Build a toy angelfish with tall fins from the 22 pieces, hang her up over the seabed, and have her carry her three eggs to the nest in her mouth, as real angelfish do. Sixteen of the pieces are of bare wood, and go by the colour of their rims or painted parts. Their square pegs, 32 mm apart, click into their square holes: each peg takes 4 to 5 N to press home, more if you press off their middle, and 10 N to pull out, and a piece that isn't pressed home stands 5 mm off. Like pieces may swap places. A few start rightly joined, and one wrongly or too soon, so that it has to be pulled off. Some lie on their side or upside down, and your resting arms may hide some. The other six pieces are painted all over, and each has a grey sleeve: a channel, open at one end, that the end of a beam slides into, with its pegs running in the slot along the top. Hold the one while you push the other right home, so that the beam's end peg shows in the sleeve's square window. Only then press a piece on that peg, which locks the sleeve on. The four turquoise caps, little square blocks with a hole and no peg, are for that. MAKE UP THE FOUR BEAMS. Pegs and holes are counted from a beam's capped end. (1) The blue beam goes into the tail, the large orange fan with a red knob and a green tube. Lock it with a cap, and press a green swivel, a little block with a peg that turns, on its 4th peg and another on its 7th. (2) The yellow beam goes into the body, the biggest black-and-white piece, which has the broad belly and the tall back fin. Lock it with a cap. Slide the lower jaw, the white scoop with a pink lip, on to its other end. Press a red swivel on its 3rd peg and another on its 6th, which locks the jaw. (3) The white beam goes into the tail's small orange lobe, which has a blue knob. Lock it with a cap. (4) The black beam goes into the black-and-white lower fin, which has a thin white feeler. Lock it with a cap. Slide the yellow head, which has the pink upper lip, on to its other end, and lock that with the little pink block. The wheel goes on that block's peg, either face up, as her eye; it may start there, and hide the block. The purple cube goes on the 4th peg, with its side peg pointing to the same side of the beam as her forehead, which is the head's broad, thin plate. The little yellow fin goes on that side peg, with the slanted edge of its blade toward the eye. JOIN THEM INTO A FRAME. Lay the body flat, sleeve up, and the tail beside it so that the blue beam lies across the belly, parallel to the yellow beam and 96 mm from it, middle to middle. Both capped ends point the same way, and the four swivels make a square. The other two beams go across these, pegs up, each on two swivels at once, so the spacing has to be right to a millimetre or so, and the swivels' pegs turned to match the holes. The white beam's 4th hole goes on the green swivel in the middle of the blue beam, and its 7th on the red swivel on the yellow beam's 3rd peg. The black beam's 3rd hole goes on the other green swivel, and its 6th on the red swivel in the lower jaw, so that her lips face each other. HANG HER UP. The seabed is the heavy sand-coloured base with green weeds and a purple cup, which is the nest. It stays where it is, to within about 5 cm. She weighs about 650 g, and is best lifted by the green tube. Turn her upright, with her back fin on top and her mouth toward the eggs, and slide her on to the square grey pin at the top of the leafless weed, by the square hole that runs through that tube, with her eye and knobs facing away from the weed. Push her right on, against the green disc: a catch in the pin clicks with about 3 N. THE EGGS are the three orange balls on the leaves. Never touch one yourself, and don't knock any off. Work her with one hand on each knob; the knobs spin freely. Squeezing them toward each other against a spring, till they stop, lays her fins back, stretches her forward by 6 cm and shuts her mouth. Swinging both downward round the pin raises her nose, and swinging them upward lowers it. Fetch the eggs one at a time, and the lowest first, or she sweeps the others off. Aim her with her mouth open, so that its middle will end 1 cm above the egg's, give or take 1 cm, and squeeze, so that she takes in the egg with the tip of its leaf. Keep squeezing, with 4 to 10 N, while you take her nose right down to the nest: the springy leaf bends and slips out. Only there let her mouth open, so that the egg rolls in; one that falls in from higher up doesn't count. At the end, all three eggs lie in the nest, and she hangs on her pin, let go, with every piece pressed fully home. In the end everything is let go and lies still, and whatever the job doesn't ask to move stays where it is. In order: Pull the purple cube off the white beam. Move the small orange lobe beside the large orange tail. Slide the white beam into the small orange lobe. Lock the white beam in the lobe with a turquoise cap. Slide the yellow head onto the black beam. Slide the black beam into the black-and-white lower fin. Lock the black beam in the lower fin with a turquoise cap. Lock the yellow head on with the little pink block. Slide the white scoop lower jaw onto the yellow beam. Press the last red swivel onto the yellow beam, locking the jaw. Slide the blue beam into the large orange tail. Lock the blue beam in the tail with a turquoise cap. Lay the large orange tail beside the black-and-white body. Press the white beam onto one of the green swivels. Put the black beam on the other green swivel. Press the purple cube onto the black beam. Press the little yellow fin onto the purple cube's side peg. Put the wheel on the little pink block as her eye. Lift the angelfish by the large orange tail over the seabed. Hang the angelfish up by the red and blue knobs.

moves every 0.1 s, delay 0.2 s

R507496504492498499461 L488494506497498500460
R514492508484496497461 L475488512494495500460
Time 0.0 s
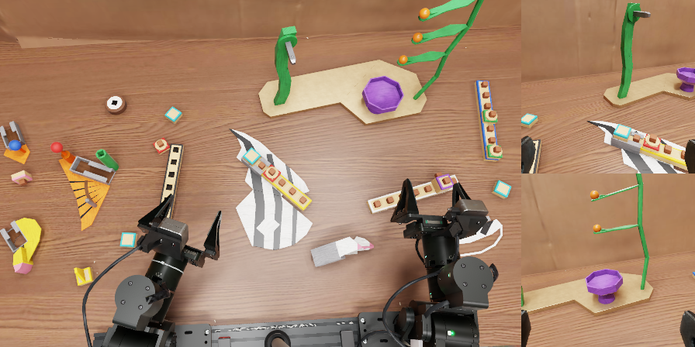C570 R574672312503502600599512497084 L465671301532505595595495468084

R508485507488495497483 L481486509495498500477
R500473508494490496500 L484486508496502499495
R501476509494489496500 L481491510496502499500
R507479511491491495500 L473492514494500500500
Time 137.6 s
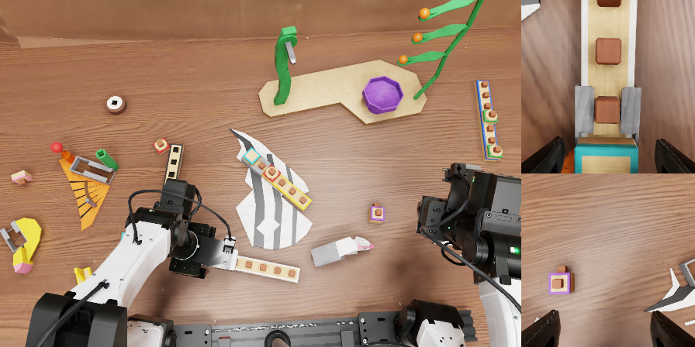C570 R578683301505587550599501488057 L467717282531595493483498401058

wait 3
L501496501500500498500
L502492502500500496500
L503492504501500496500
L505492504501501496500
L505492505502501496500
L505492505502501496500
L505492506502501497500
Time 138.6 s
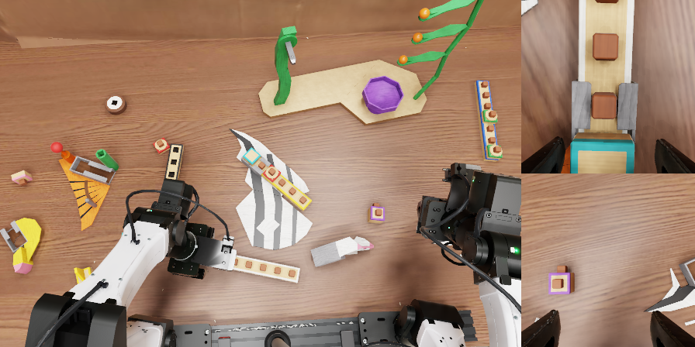C570 R578683301505587550599501488057 L467717281532594492484497401058

L505493506502501497500
L505493506502501497500
L505493506502501497500
L505493506502501497500
L505493506502501497500
L505492506502501497500
L505493506502501497500
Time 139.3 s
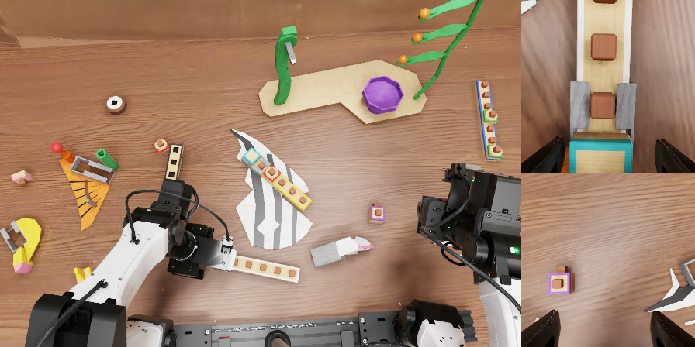C570 R578683301505587550599501488057 L467717281532594492484497401058

L504495504502501498500
L503496503
L502497503
L502497503
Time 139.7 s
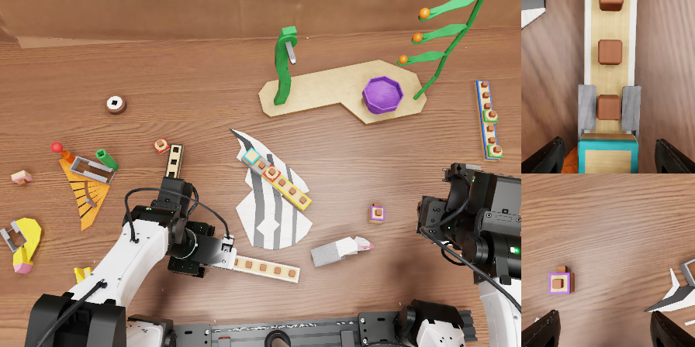C570 R578683301505587550599501488057 L467716282534594492483498402058

L502497503
L502497503
L502497503
L502497503
L502497502
L501498501
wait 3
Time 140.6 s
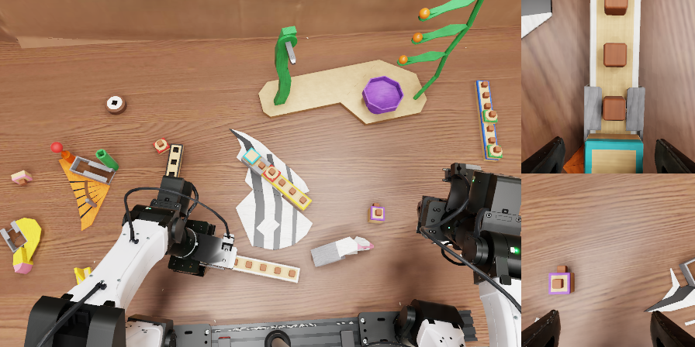C570 R578683301505587550599501488057 L468716283534594493483499402058

L500499500500500500460
L500500500500500500460
L500500500500500500464
L500500500500500500471
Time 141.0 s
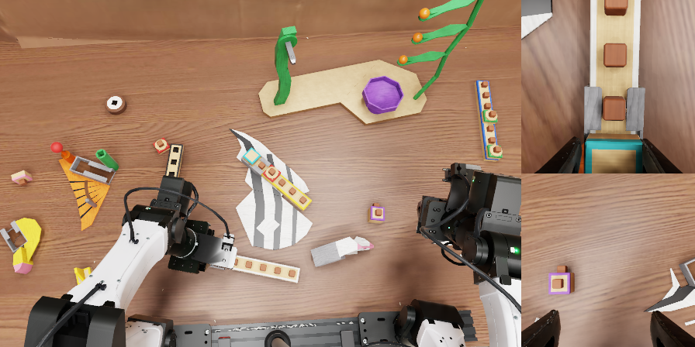C570 R578683301505587550599501488057 L468716283534594493483499402031

L500500500500500500471
L500500500500500500471
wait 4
L496509497499500503490
L492518494498500506490
L488521489496500508490
